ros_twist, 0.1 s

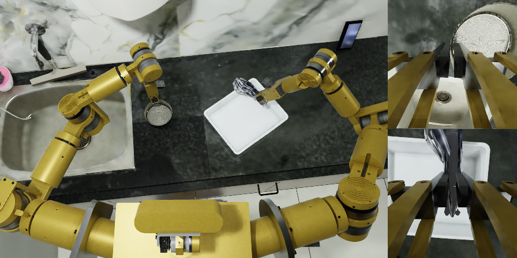R 497 -292 138, 27 22 -94, 63 -77 0, 10. L 484 134 122, -1 0 -100, -95 -30 1, 5. Camera -34 -29 1328, 31 0 -95, -1 -100 -1

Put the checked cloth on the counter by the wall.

right_twist: {linear: {x: 0.105, y: 0.258, z: -0.006}, angular: {x: 0.13, y: -0.08, z: -0.02}}
right_gripper: {position: 0.000}
left_twist: {linear: {x: 0.000, y: 0.000, z: 0.000}, angular: {x: 0.00, y: 0.00, z: 0.00}}
left_gripper: {position: 0.000}
